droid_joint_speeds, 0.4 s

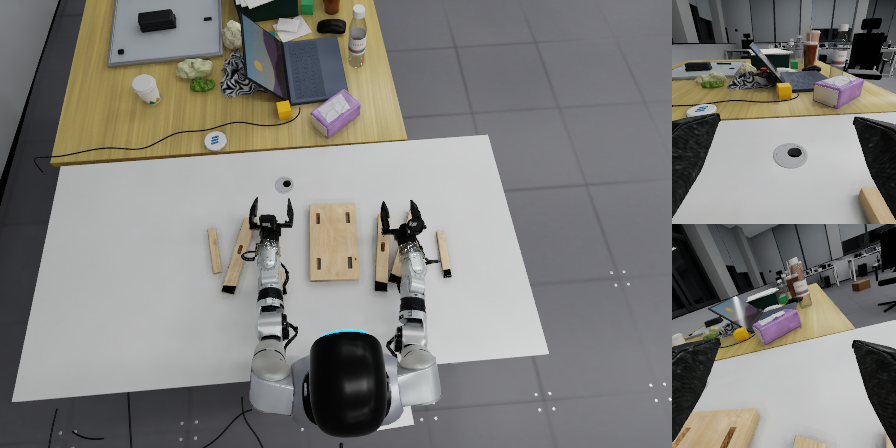R joints -24 -6 -14 31 23 -6 19, 448 -170 148, 99 12 11, 15 -93 -33, 82. L joints -39 9 9 58 -4 -24 -6, 478 168 139, 100 -7 5, -7 -100 -2, 82. Camera -15 14 1132, 39 -1 -92, -5 -100 -1

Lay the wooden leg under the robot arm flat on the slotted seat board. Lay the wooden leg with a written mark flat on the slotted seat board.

[0.28, 0.02, 0.14, -0.68, -0.05, 0.57, -0.36, 0.01, 0.44, 0.00, -0.06, -1.06, -0.03, 0.89, 0.04, 0.00]
